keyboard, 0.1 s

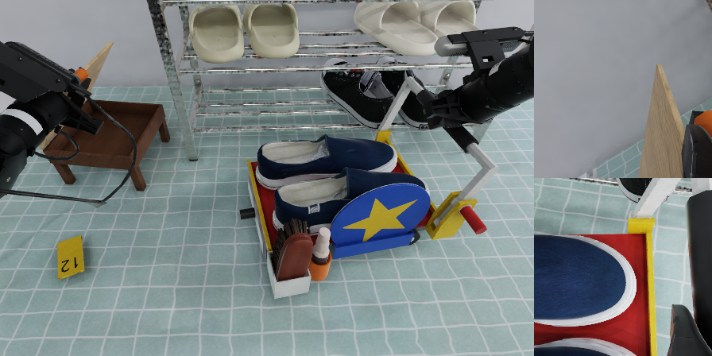R 282 333 448, -11 82 56, 98 -1 20, 26. L -313 288 495, 8 8 99, 80 59 -12, 18. Camera 538, -1 72 69, 100 1 0

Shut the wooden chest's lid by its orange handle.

L> d10 f11 s1 j4 x5
